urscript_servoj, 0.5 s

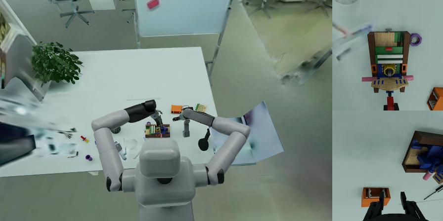R joints 85 46 -104 -97 -43 -31 43, 487 -120 106, 35 23 -91, -15 97 19, 32. L joints -94 20 110 -78 130 -40 49, 443 -2 130, -3 -31 -95, 100 -4 -2, 13. Camera -170 4 1345, 51 -3 -86, -6 -100 0
servoj([1.4836, 0.8083, -1.8114, -1.6860, -0.7550, -0.5356, 0.7475]) # right
rq_move(138) # right
servoj([-1.6418, 0.3559, 1.9116, -1.3591, 2.2710, -0.7012, 0.8475]) # left
rq_move(207) # left

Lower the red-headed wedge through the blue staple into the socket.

rq_move(135) # right
servoj([-1.6938, 0.2850, 1.9784, -1.3341, 2.2177, -0.7180, 0.8311]) # left
rq_move(255) # left
